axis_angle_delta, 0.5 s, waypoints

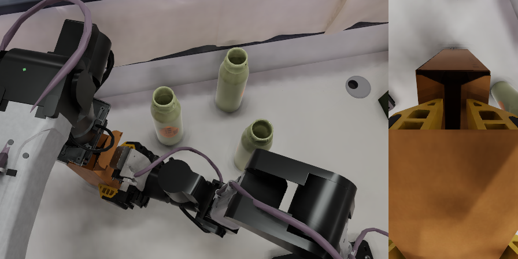R 251 146 74, 48 84 -24, 87 -50 -1, 66. L 264 165 221, 9 19 -98, 87 -49 -1, 19. Camera 46 18 802, 34 -6 -94, -18 -98 0

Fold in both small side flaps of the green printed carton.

right position: 0.0 0.0 -0.1; rotation: -0.81 0.59 -0.01 0.2; gripper: 6.1
left position: -0.4 0.2 -1.6; rotation: -0.71 0.41 -0.58 0.8; gripper: 1.8
